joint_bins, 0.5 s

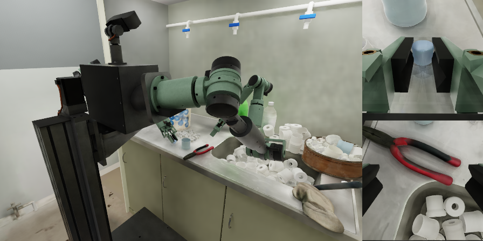R joints 139 -77 -81 -98 70 136 -52, 360 -203 267, -16 49 -86, 96 29 -1, 72. L joints 59 76 -47 -112 -63 65 28, 303 39 167, -11 -77 -62, -99 14 0, 17. Camera -429 -632 658, 72 60 -34, 64 -77 0

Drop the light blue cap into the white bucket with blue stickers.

128 128 128 128 128 128 128 244 80 145 157 121 151 193 59 106
